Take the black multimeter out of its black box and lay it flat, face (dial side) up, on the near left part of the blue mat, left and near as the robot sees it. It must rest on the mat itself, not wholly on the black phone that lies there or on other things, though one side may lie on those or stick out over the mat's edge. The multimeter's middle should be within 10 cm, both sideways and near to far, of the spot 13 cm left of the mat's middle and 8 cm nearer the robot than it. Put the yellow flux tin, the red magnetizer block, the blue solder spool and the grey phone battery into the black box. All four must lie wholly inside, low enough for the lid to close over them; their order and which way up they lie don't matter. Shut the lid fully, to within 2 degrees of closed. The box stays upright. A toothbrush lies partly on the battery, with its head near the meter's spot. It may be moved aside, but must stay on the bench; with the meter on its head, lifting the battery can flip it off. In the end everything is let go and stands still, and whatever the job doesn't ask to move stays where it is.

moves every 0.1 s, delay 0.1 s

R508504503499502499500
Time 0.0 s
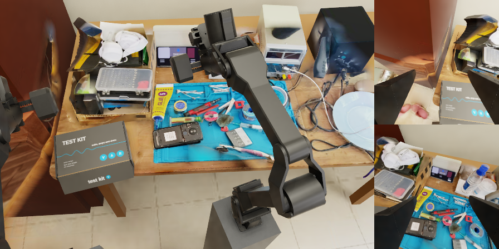C558 R508650398473565571593499536086 L401648361474563573594499534087

R528513509497508497500
R553525513494515495500
R570533511491518494500
R574534506491519495500
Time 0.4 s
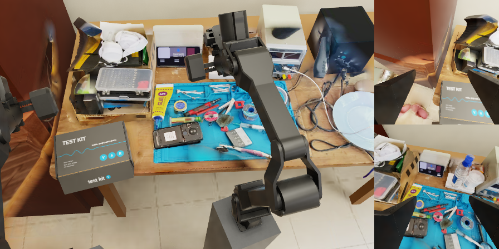C558 R526658402489571569598496520086 L401648361474563573594499534086

R565530500492517496500
R542520497494511498500
R517508498497504499500
R503501499
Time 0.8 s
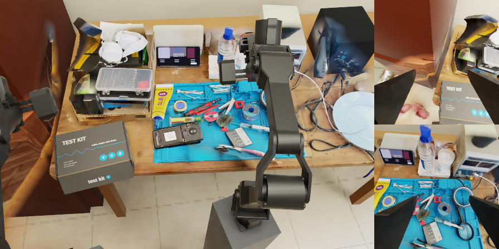C558 R545667401502577564600494504086 L401648361474563573594499534086

hold
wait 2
L501501500500501501500
L505505500499503503500
L510511500497507507500
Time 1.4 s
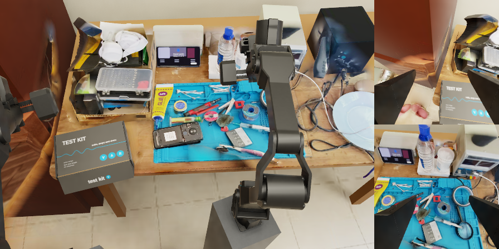C558 R544667400502577563600494504086 L402649361474564573594500533086

L515516500496511511500
L520521499495514515500
L523525498495516517500
L526529496494519520500
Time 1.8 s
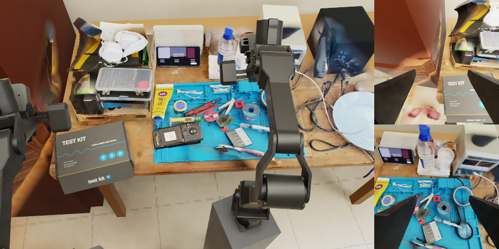C558 R544667400502577563600494504086 L410657360477563574597520514086

L527532494494521522500
L529535492493522523500
L529538490494523524500
L528539487494523525500
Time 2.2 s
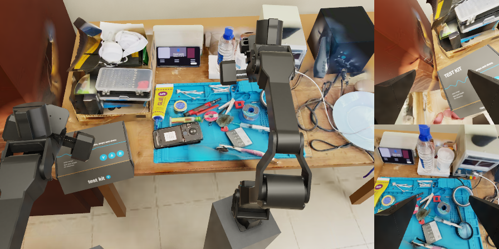C558 R544667400502577563600494504086 L421671356481563576586548482086

L527540485495523526500
L525539484496523525500
L522538483496522525500
L519536482497521524500
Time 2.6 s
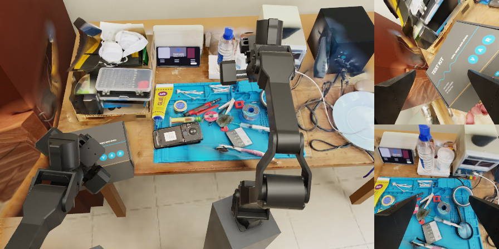C558 R544667400502577563600494504086 L431687349485561578554571455086

L516534482498519522500
L513531483498517519500
L511526485498514517500
L508521488499512514500
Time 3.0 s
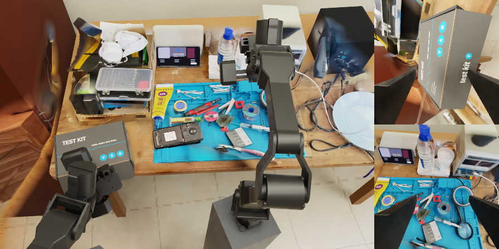C558 R544667400502577563600494504086 L436699342489559580520580443086

L505515491500509510500
L503509495500505506500
L502503498500502502500
hold
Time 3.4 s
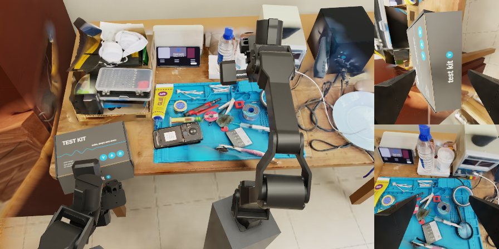C558 R544667400502577563600494504086 L437703339490558581507581442086

hold
hold
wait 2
L500503503
L499506505501501500500
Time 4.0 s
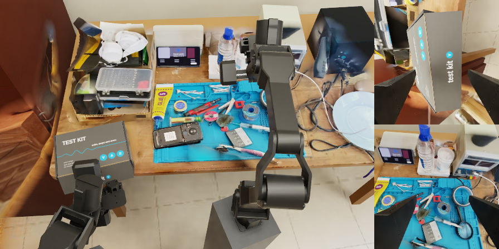C558 R544667400502577563600494504086 L437704339490558581507581442086

L498508506
L499509505
L499507505
L498504504
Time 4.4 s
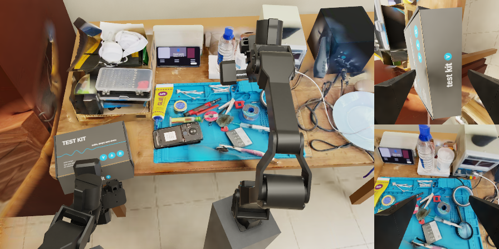C558 R544667400502577563600494504086 L437706342491557581507582443086

L498502505
L499501506501501500500
L499499507
L498499506
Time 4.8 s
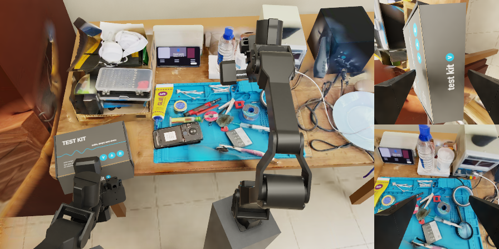C558 R544667400502577563600494504086 L436707344492557582507582444086

L498497503
L499494502
L500490501501500500500
L500486501502500500500
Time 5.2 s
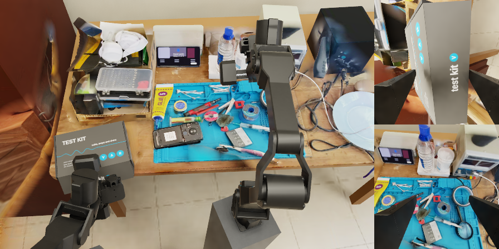C558 R544667400502577563600494504086 L436705345492557582507582444086

L500485500503500501500
L500486500503500501500
L499485500504499501500
L499484500504500500500
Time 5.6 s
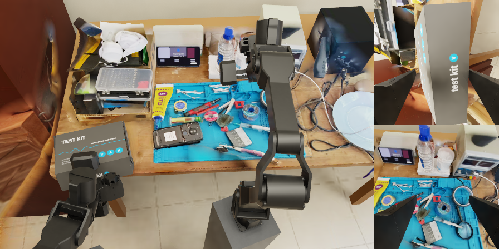C558 R544667400502577563600494504086 L436699345492553584507585447086

L500485500503500500500
L500486500503500500500
L500485500503500501500
L499485500503500501500
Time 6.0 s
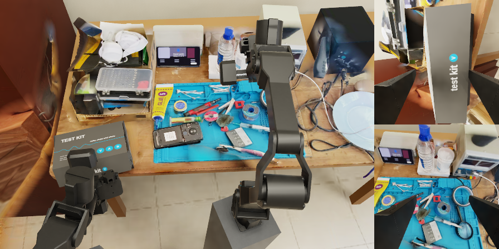C558 R544667400502577563600494504086 L436694345492549587507587451086

L499485500504499500500
L499486500504500500500
L499485500503500501500
L499484500503500501500
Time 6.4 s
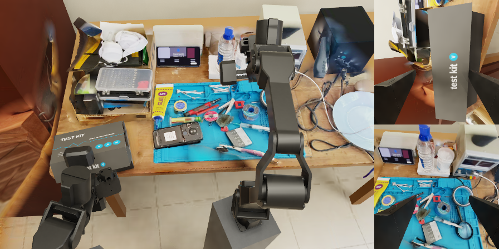C558 R544667400502577563600494504086 L436688345491545589506589455086

L500491500
L500497500
hold
hold
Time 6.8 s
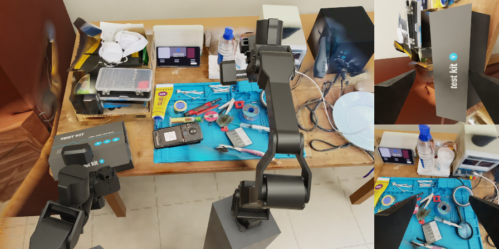C558 R544667400502577563600494504086 L436686345491544589506590457086

hold
L499497502
L497488508501498500500
L496476516502496500500
L494466524502495500500
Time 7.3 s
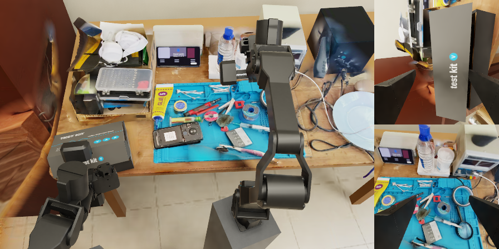C558 R544667400502577563600494504086 L435682348489543590507590458086

L491459532502494500500
L488456538502493500500
L488457542503492501500
L486460544503492501500
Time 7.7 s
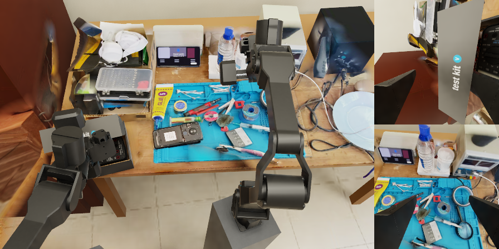C558 R544667400502577563600494504086 L431665363480540589510592461086

L485465544502493501500
L484469542502493500500
L485476536502494500500
L488484528502496500500
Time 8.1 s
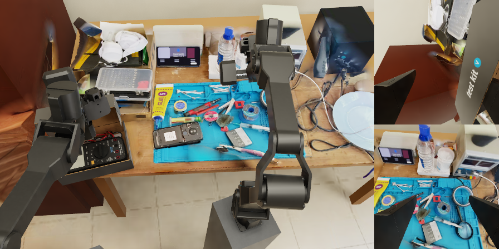C558 R544667400502577563600494504086 L426653381472538588513593465086

L493491517
L497496507
hold
hold
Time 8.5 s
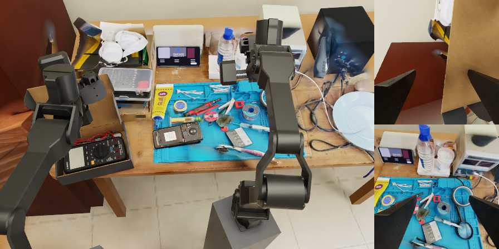C558 R544667400502577563600494504086 L424651385470537588514593466086

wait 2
L500501500500499499500
L501501499500498496500
L501502498500497491500
L501503497501496485500
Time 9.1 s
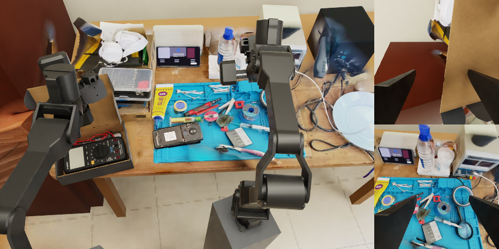C558 R544667400502577563600494504086 L425652384470538587519592466086

L502505496501495481500
L503505495500493478500
L503505493500491477500
L503505492500490475500
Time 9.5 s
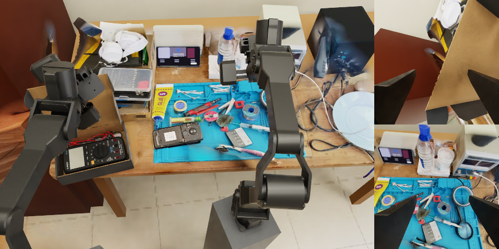C558 R544667400502577563600494504086 L425654382473547584548582469086

L503506492500490475500
L503505491500489475500
L502504491500488476500
L503504491499489478500
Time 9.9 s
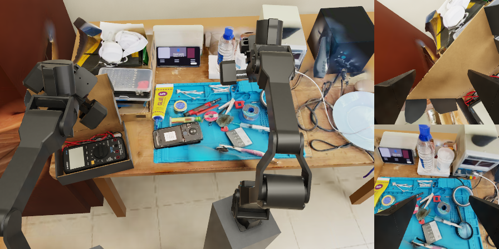C558 R544667400502577563600494504086 L426656379476557579576561479086

L503504491499490481500
L502504492499491484500
L501502494500493488500
L501500497500495493500
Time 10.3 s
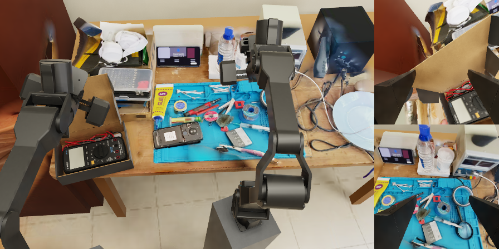C558 R544667400502577563600494504086 L427657376479563575590542490086

L500499499500498498500
L500500499
hold
hold
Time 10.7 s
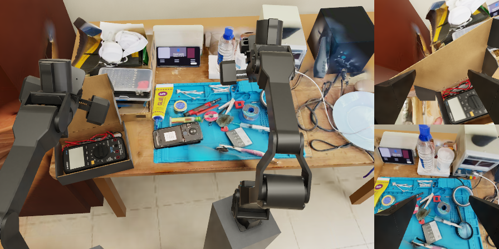C558 R544667400502577563600494504086 L427657375479564574591540491086

hold
L501505500498499497500
L504522500493497493500
L508541498487493486500
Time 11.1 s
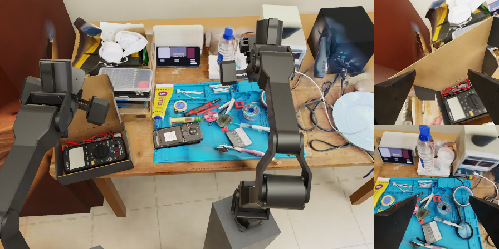C558 R544667400502577563600494504086 L427659375480567572592537491086

L511557493481489481500
L513565487476485479500
L513565481474482479500
L513560477475481481500
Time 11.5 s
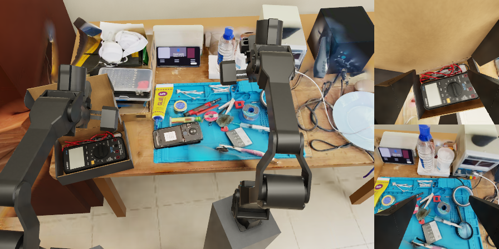C558 R544667400502577563600494504086 L432683369488589543599511504086

L511550476477481485500
L509538478481484489500
L505522485488489493500
L502508494495495497500
